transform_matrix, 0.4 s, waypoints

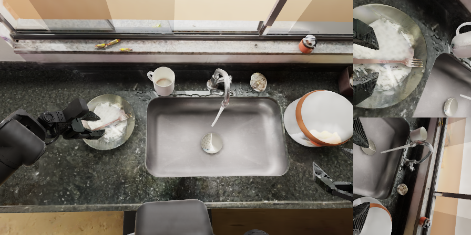R 264 -437 412, 74 32 -59, 39 -92 -1, 95. L 420 257 174, 24 -48 -84, -90 -44 -1, 45. Camera 151 4 1118, 30 -4 -95, -2 -100 3
right matrix: 0.546 0.385 0.744 0.264 0.220 -0.923 0.316 -0.437 0.809 -0.009 -0.588 0.412; gripper: 0.095
left matrix: 0.364 -0.900 0.242 0.420 -0.758 -0.437 -0.485 0.257 0.542 -0.007 -0.840 0.174; gripper: 0.045

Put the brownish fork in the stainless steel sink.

left matrix: 0.366 -0.899 0.242 0.424 -0.756 -0.439 -0.485 0.248 0.543 -0.006 -0.840 0.157
